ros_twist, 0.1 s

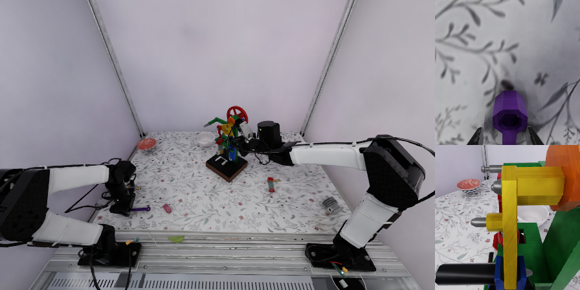R 381 -51 228, 64 70 -31, 74 -67 0, 18. L 164 412 17, -3 10 -99, 99 14 -1, 36. Camera -176 4 666, 77 2 -64, 1 -100 -2

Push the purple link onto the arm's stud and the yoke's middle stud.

right_twist: {linear: {x: 0.000, y: 0.000, z: 0.000}, angular: {x: 0.00, y: 0.00, z: 0.00}}
right_gripper: {position: 0.015}
left_twist: {linear: {x: -0.004, y: 0.001, z: -0.001}, angular: {x: 0.00, y: 0.00, z: 0.00}}
left_gripper: {position: 0.035}
